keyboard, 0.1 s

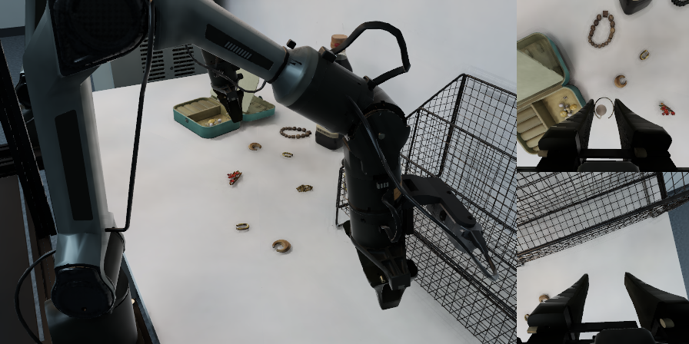R 150 417 417, 18 98 2, 13 0 -99, 59. L -52 435 941, 23 97 3, 25 -3 -97, 31. Camera 507, 0 53 85, 100 0 0

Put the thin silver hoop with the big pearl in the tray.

L> a11 f1 w9 q3 j1 x4
